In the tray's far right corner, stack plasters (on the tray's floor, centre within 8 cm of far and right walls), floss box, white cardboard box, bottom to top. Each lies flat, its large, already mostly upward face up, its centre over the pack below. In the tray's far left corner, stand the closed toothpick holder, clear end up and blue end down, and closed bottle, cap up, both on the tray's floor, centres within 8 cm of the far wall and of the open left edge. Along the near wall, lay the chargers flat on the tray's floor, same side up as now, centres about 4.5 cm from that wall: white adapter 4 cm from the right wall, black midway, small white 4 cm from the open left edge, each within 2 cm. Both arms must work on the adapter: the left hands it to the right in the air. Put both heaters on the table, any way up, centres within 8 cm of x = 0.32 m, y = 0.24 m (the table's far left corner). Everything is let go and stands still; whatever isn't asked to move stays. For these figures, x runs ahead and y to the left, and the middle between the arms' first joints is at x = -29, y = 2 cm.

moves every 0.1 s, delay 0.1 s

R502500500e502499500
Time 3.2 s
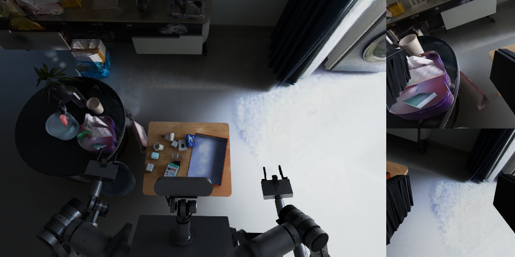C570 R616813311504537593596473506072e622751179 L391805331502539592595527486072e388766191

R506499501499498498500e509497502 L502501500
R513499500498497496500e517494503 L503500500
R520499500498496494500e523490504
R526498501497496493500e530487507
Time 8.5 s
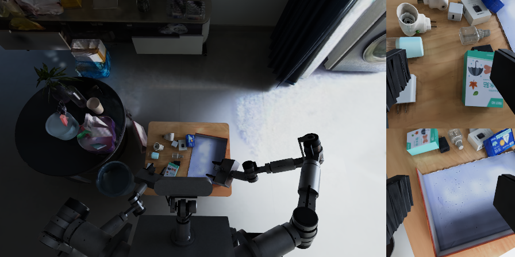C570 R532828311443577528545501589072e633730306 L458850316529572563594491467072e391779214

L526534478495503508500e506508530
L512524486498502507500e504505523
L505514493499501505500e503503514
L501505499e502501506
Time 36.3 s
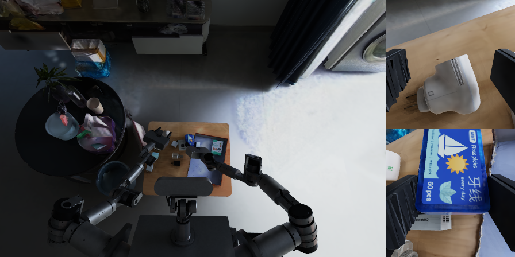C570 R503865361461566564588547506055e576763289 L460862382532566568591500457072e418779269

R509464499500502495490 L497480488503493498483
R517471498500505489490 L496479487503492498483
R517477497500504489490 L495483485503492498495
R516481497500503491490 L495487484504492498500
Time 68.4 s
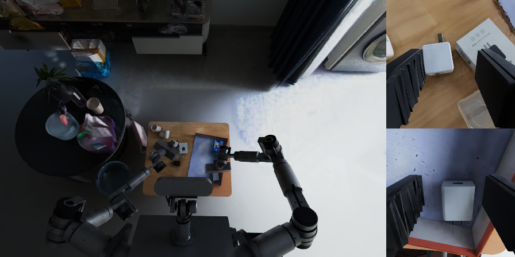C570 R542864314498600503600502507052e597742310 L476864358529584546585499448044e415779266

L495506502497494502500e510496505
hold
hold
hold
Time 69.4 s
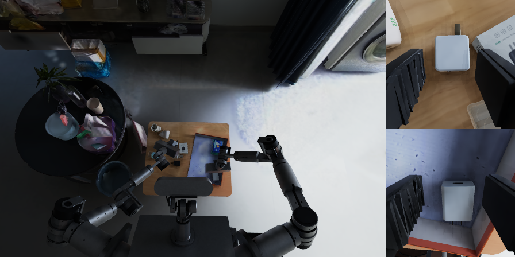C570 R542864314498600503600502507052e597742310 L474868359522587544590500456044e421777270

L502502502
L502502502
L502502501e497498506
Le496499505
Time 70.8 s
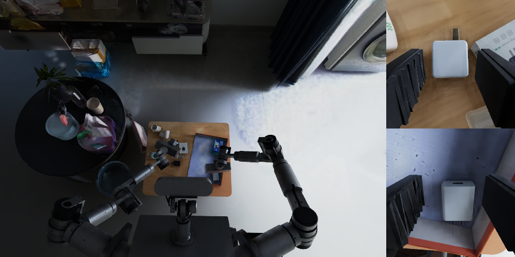C570 R542864314498600503600502507052e597742310 L475869360522587545590500456044e421776273

L500504500
L500503500
L500503500
L500504500
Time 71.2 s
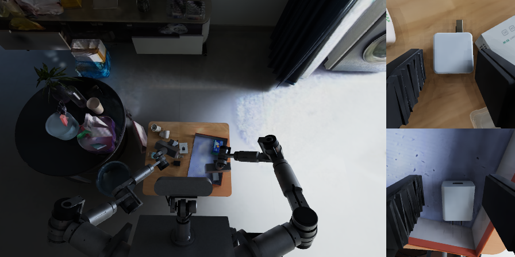C570 R542864314498600503600502507052e597742310 L474871360522587544590500456044e421775273

L500503500
L500503500
L500504500e497498505
L500504500e497498505
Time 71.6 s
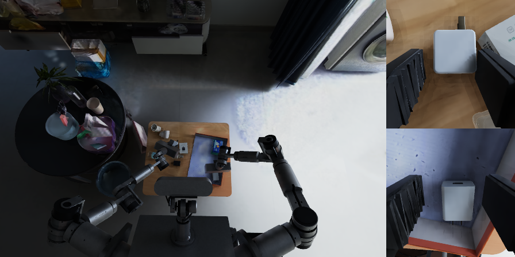C570 R542864314498600503600502507052e597742310 L475873360522587544590499457044e421775274

L500503501
L500503501
L500503500
L500504500
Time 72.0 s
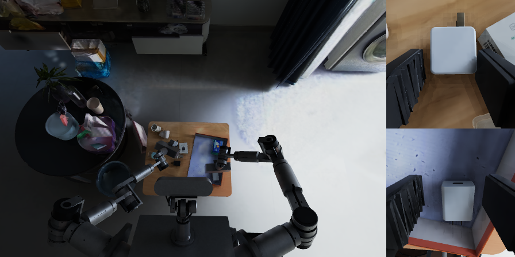C570 R542864314498600503600502507052e597742310 L474874360522587544590500456044e422774276

L500503500
hold
hold
hold
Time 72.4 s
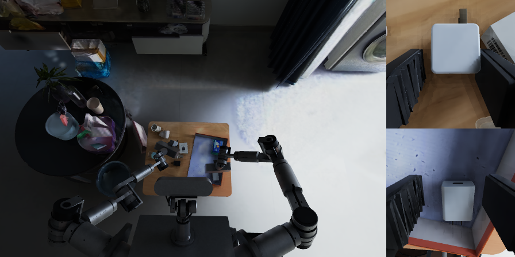C570 R542864314498600503600502507052e597742310 L474875360522587544590500456044e422773276

hold
L500500500500500500460
L500500500500500500460
L500500500500500500466
L500500500500500500466
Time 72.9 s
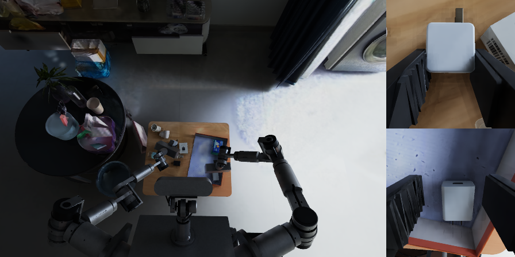C570 R542864314498600503600502507052e597742310 L474875360522587544590500456035e422773276

L500501500500500500466
L500491500
L500481500
L502479499501505499490
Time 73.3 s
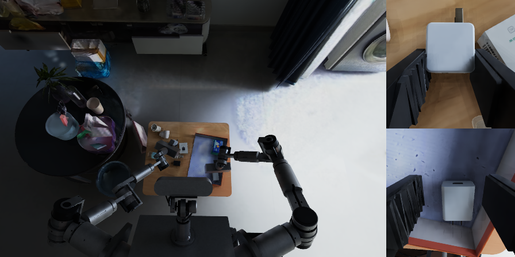C570 R542864314498600503600502507052e597742310 L475872361522587545590500456035e421774275

L501481497500511500490
L502485495500514500490
L504488494500515499490
L504492492500515500490
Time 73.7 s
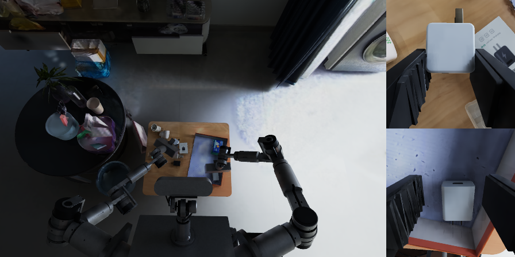C570 R542864314498600503600502507052e597742310 L476864359530586540581500441035e415777273

L505492493500515500490
L505492492500516500490
L505491493500516500490
L504492494500514500490
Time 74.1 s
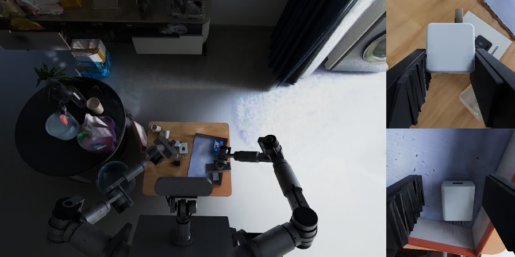C570 R542864314498600503600502507052e597742310 L479861355538587532564500423035e410777275

L503493495500512499490
L502496498500506499490
hold
hold
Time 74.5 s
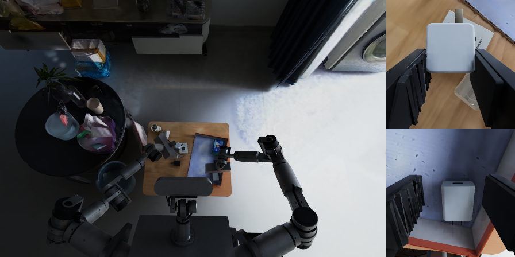C570 R542864314498600503600502507052e597742310 L479859353543586526553499416035e407777276

hold
L505501496500502500490e501500500
L517503484500509500490e502498502
L531506468500518500490e504497504
L539509455500525499490e506495506
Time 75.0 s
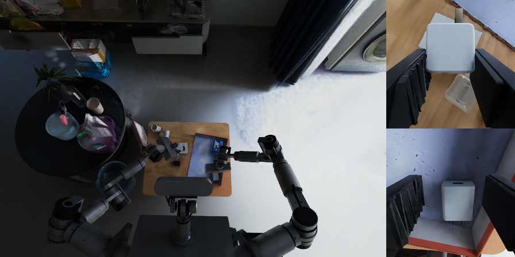C570 R542864314498600503600502507052e597742310 L484860348545586522545499411035e408776277

L539512447500528498490e507495506
L534514444500528499490e508495506
L527514446501526499490e508495505
L519512453501522499490e506496504
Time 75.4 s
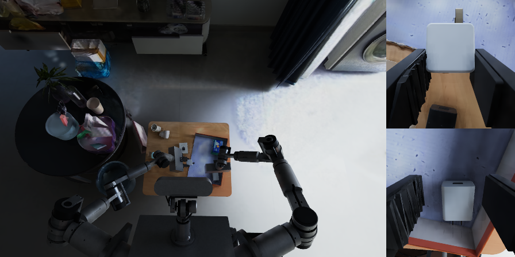C570 R542864314498600503600502507052e597742310 L500865325552585502506499400035e411774280

L511511464500516499490e505497503
L505507479500509499490e503498502
L501502492500503500490e501499501
hold
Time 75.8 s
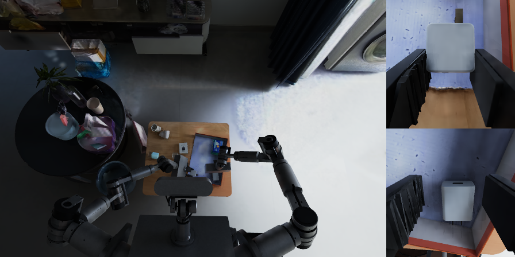C570 R542864314498600503600502507052e597742310 L504869312553584491485499401035e413773280

hold
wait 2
L501504504501500498490
L502508506501500495490
L501511504500500497490
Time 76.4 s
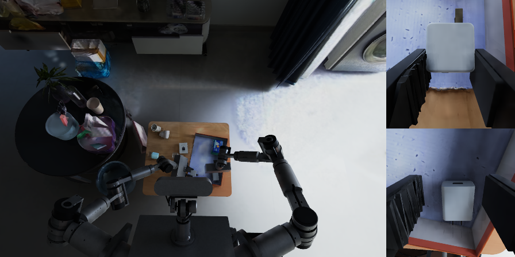C570 R542864314498600503600502507052e597742310 L504870313555583492485501401035e414773280

L501511501
L501508500
L500506500
L501503500500500500514
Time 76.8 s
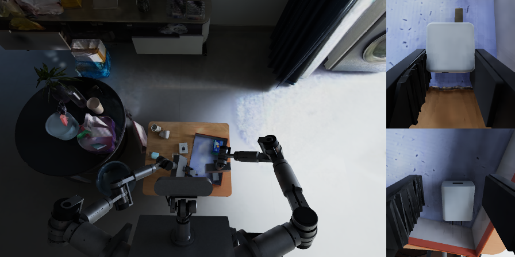C570 R542864314498600503600502507052e597742310 L504874314556582492485501401035e418772280

L501501500500500500513
L500500500500500500507
hold
hold
